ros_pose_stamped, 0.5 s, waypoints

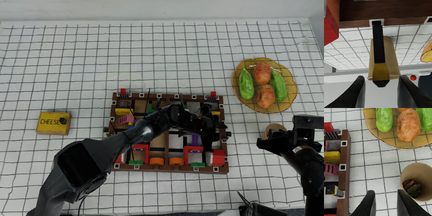R 205 -324 239, 66 -7 -75, -10 -99 0, 18. L 251 -215 125, -1 -78 -62, 99 -7 7, 27. Camera 0 -2 866, 42 -3 -91, -4 -100 2
right_pose: {position: {x: 0.2052, y: -0.3238, z: 0.2389}, orientation: {x: 0.933, y: -0.048, z: 0.356, w: 0.019}}
right_gripper: {position: 0.0181}
left_pose: {position: {x: 0.2506, y: -0.2155, z: 0.1249}, orientation: {x: 0.670, y: 0.601, z: -0.297, w: 0.319}}
left_gripper: {position: 0.0274}

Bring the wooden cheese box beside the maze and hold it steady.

right_pose: {position: {x: 0.2051, y: -0.3240, z: 0.2386}, orientation: {x: 0.933, y: -0.048, z: 0.356, w: 0.019}}
right_gripper: {position: 0.0187}
left_pose: {position: {x: 0.3291, y: -0.1269, z: 0.1575}, orientation: {x: 0.692, y: 0.613, z: -0.215, w: 0.316}}
left_gripper: {position: 0.0890}
